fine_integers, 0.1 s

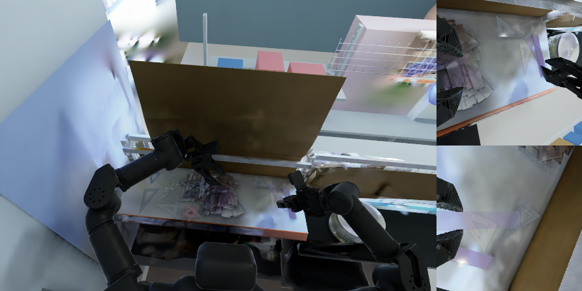R 458 -259 75, 44 25 -86, 51 -86 1, 27. L 486 29 158, -11 -63 -77, -99 17 0, 46. Camera -62 17 1029, 65 4 -76, 10 -100 3
45813,-25938,7540,-28136,-7695,-7684,2716,48604,2909,15756,16431,-19477,5920,4577

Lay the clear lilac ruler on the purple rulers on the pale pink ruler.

45772,-29188,6275,-29406,-4118,-7888,1598,48610,2911,15775,16436,-19485,5930,4554
